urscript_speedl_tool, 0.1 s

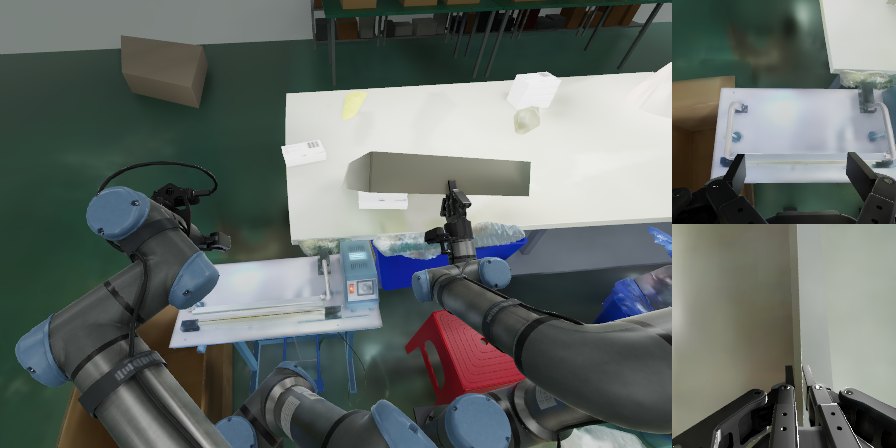R 330 594 695, -7 -51 86, 17 -85 -49, 10. L -320 565 440, -4 88 47, 99 -1 11, 87. Camera 940, -1 74 68, 100 2 0

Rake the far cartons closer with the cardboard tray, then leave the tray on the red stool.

speedl(in_tool([0.010, 0.023, -0.053, 0.00, 0.00, 0.00]), a=5) # right
rq_move(255) # right
speedl(in_tool([0.000, 0.000, 0.000, 0.00, 0.00, 0.00]), a=5) # left
rq_move(1) # left
